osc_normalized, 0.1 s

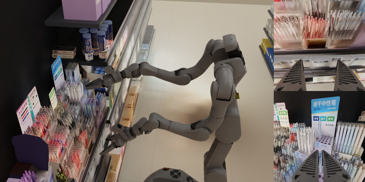R 699 -53 276, 90 35 -27, 37 -93 3, 12. L 524 224 24, 76 -1 -65, -2 -100 -1, 119. Base. Camera 89 1535 1385, 14 -81 -56, -99 -17 0

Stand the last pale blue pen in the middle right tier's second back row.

[-0.023, -0.007, 0.069, 0.005, 0.009, -0.002, 0.79, 0.000, 0.000, 0.000, 0.000, 0.000, 0.000, -0.98, 0.000, 0.000, 0.000]
